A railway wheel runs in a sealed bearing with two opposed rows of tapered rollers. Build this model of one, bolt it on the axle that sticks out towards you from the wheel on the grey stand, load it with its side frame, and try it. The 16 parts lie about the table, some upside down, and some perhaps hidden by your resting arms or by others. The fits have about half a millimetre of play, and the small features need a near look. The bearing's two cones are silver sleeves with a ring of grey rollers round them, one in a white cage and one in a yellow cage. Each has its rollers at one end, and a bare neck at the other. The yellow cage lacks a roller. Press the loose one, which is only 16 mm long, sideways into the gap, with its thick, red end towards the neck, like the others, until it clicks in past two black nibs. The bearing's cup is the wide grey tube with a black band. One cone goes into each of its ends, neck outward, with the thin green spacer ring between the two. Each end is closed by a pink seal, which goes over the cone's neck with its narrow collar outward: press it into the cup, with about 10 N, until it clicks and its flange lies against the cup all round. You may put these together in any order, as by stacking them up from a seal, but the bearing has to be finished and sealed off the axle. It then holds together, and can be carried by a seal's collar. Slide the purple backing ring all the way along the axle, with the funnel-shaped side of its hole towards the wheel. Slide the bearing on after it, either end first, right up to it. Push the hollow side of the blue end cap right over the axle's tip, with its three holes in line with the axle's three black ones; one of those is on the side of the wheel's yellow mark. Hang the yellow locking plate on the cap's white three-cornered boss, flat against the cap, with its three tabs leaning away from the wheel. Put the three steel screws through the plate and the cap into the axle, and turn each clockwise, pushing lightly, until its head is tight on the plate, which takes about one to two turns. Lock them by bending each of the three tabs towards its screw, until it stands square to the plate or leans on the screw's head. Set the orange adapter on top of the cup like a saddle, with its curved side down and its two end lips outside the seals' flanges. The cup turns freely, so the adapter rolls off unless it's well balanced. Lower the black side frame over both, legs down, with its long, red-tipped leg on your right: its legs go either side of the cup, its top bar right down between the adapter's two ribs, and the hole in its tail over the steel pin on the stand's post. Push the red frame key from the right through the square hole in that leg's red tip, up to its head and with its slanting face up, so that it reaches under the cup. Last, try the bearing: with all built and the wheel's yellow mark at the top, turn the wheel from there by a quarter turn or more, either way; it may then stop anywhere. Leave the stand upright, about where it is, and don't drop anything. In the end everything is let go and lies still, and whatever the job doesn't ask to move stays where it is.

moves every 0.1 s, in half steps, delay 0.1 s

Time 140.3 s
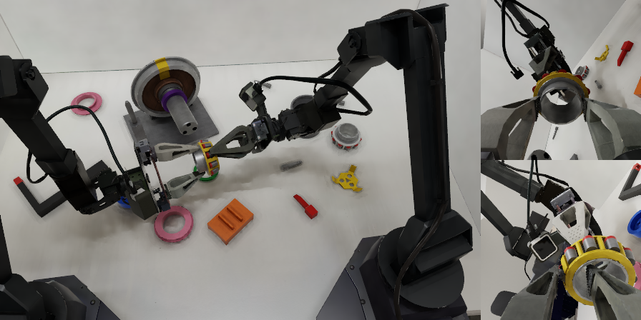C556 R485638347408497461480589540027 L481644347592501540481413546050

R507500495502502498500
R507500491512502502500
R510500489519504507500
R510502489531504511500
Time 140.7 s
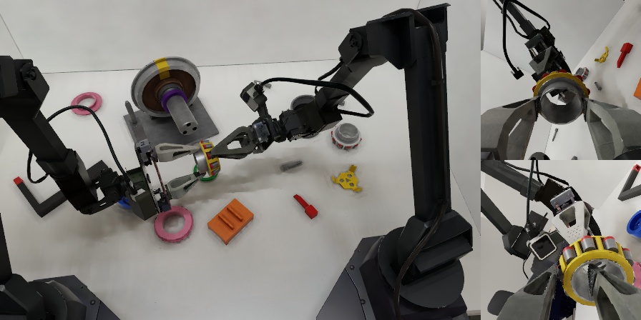C556 R486639347408497462479587544027 L481644347592501539481413546050

R508504487536502514500 L495502503
R508504487540502514500 L495500505
R508506489540502514500 L495502505
R506506489540502514500 L495502503
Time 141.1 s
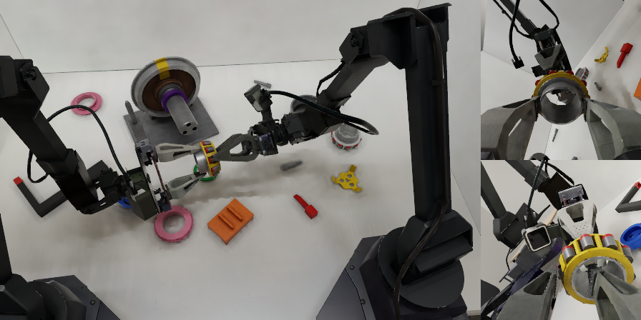C556 R486639345408498462472573563027 L481644347592501539482413546050

R505508491540502516500 L498504502
R506508489540500516500 L498502502
R506510489538500516500 L498504500
R506510489538502516500
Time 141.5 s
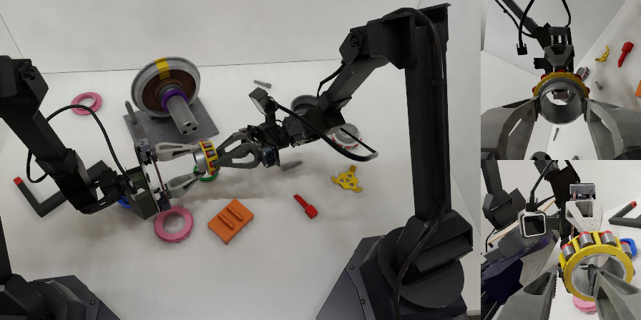C556 R487641345408499462466550580027 L481643347592501540481413546050

R503512490538502516500
R503510490534500515500
R502508490530500515500
R502506490521500509500
